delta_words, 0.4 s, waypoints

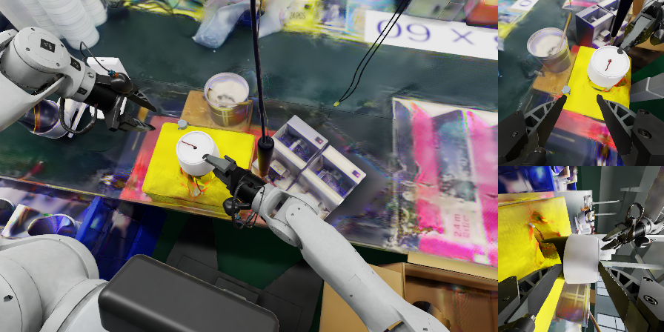R -100 658 275, -78 19 60, -15 -98 12, 65. L -246 599 377, 56 83 5, 10 -1 -100, 59. Camera 818, 0 93 38, 100 0 0

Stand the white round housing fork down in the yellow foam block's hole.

R left 1 down 7 tipaway 0 close 40 L right 7 down 20 away 15 ccw 1 tipleft 2 close 1
